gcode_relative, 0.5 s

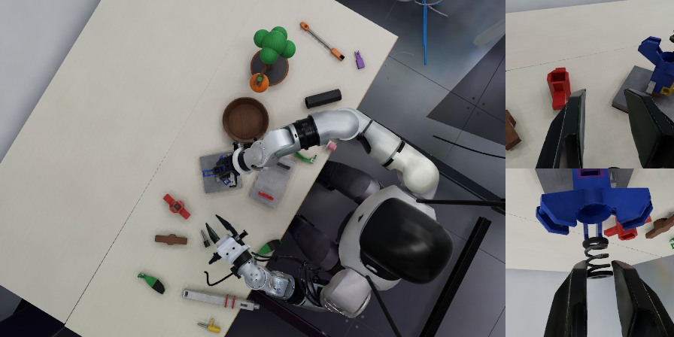R 379 88 128, 45 51 -73, -68 73 10, 19. L 316 206 106, 93 -28 -25, -28 -96 2, 25. Camera 293 65 1083, 2 -3 -100, -83 -56 0

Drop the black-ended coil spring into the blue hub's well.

T1 G91 G1 X-1.2 Y-1.0 Z-9.7 A0.0 B0.0 C0.0 S6.2
T2 G91 G1 X0.0 Y0.0 Z0.0 A0.0 B0.0 C0.0 S25.3
